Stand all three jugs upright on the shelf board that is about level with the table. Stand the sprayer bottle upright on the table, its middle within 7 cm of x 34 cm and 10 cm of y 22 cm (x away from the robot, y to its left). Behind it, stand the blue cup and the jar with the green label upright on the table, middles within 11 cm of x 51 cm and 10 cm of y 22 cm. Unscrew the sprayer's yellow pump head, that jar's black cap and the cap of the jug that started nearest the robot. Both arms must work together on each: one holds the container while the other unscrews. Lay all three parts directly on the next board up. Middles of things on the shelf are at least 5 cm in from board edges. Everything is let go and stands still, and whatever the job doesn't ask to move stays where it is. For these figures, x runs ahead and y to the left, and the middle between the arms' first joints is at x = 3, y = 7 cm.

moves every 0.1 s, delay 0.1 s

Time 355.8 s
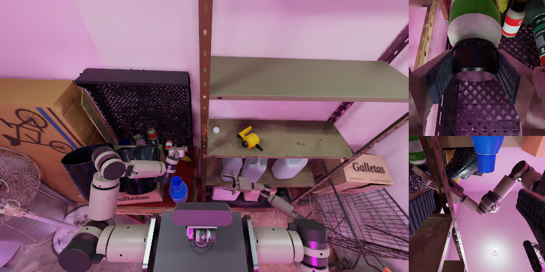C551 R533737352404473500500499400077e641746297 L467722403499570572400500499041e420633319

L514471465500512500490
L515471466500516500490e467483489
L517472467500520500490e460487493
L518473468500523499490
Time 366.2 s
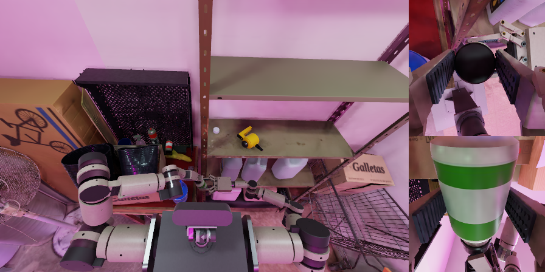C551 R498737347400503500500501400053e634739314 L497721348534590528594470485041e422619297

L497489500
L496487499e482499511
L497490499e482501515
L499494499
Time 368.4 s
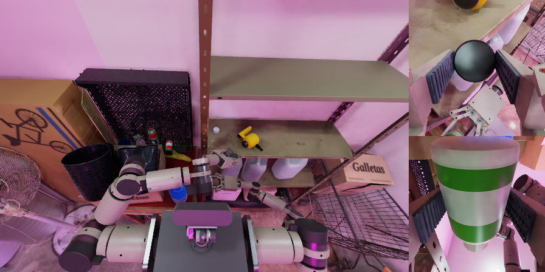C551 R510734351402482500500500400053e633746304 L546685366556565551570496428041e441637308

R513497505499500507490 L497497544514491493490
R508498503499500504490 L498502535510493495490
R503499501 L501507525504496497490
L503511517500499499490
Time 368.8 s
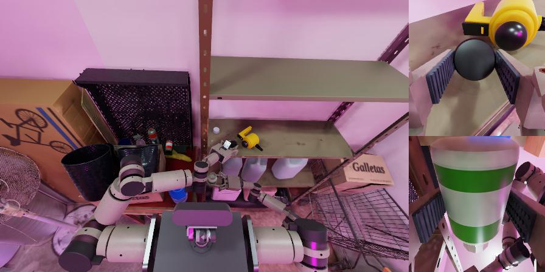C551 R515732352404473501499499400053e632748302 L546683384555547569578501438041e442639308

L503508511
L502507506
L496497496500500500521
L490488487500500500521
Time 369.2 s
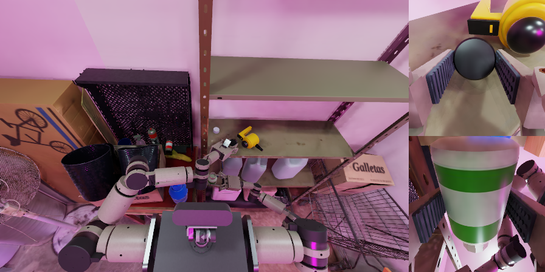C551 R515732352404473501499499400053e632748302 L547686388555547569579500438041e441645316

L489487473499502498518
L491490461499504495500
L495497455499506493500
L498507450498508492500
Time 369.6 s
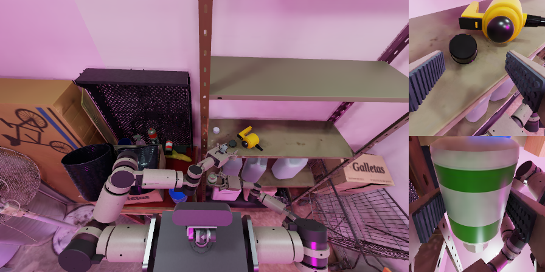C551 R515732352404473501499499400053e632748302 L543682374560545566576495435061e432636314

L493512456496509496500
L487516463496509500500
L479521474495510506500
L472526484494511511500
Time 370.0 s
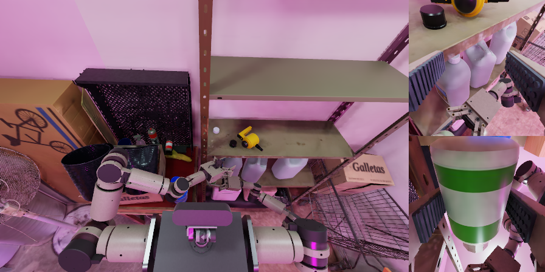C551 R515732352404473501499499400053e632748302 L538689355570547554565489425061e421632317

L466525492495510514500e474489498
L462528495495511517500
L462528496495511517500
L463528497495511517500
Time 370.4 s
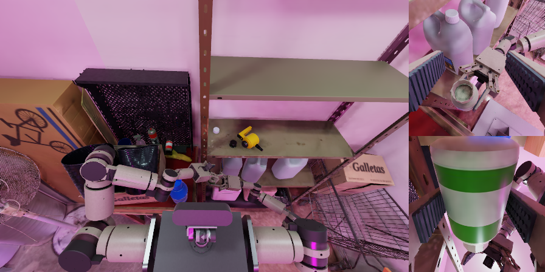C551 R515732352404473501499499400053e632748302 L523702351564567537553497415061e411629318

L474521496496508512500
L485513496497505507500
L493506498498502503500
hold
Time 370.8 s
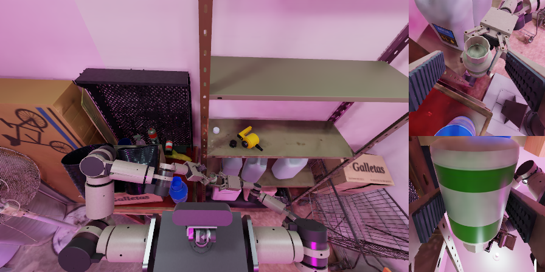C551 R515732352404473501499499400053e632748302 L512710350555579527544501410061e406633323

hold
hold
L504505502
L508511504
L512518506
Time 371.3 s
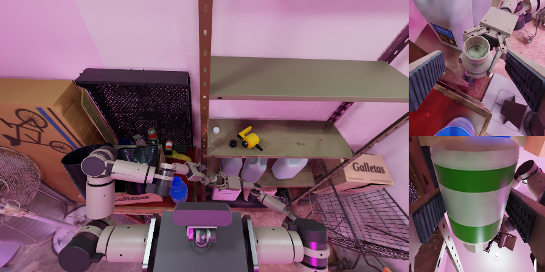C551 R515732352404473501499499400053e632748302 L514711350555579527544500410061e408634324

L515522507
L511517505
L507511503
L504505501500500500460
